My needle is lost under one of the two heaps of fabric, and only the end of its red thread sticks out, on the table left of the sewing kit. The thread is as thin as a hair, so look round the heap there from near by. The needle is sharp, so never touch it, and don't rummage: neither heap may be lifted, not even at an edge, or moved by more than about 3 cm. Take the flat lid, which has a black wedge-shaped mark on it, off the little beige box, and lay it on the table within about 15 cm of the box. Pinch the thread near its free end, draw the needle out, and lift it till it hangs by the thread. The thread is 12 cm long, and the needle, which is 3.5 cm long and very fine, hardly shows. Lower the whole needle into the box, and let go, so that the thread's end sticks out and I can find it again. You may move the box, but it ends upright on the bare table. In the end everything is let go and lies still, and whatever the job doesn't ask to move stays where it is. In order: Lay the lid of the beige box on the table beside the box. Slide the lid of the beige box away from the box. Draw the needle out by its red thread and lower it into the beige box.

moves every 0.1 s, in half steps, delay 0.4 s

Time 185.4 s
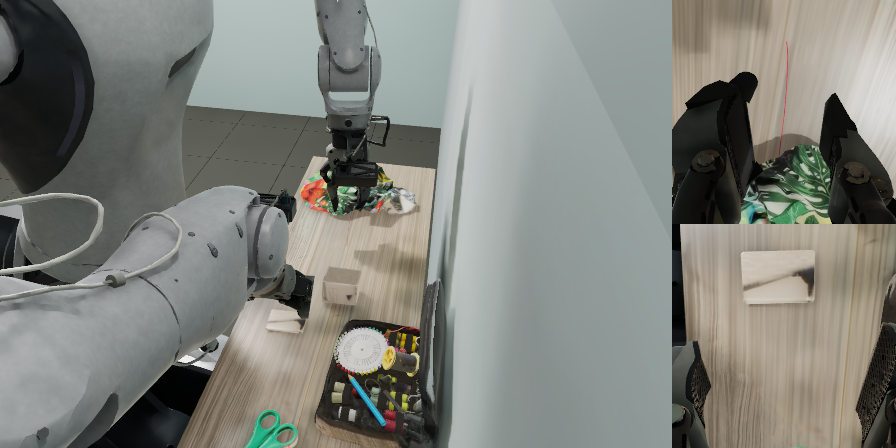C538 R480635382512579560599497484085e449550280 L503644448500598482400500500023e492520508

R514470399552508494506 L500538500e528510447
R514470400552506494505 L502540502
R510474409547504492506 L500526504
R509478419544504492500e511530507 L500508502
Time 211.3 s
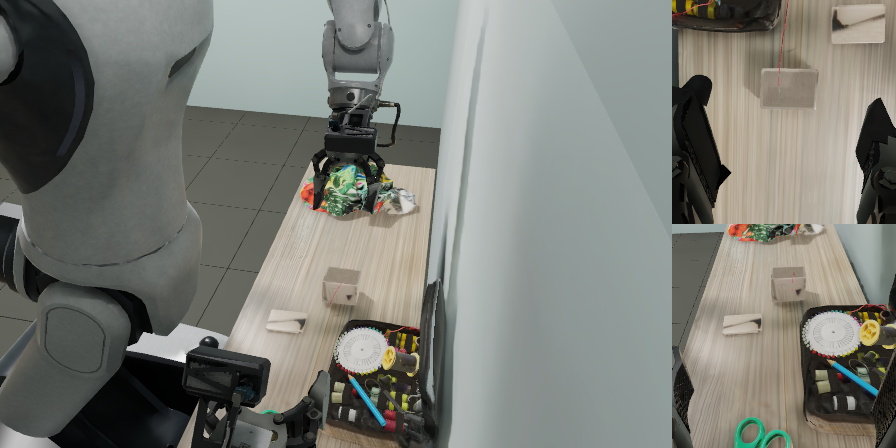C538 R486616341523503597597500477099e425550271 L501618412492581442401501514071e496504497

hold
hold
hold
hold
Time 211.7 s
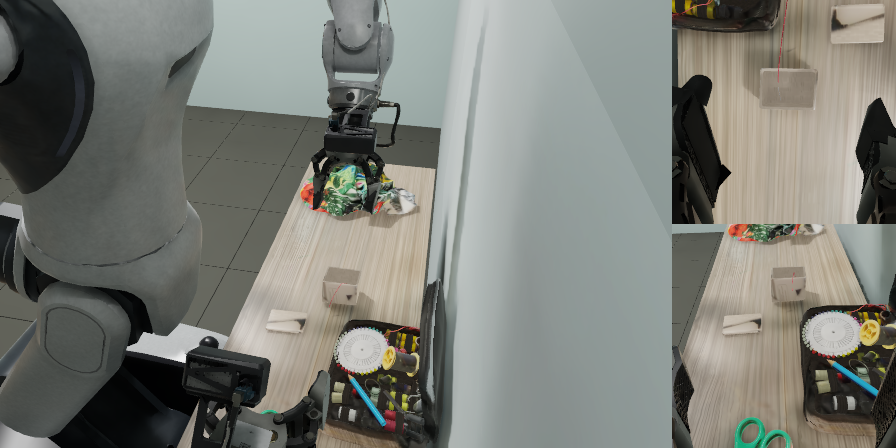C538 R486616341523503597597500477099e425550271 L501618412492581442401501515071e496504497

done
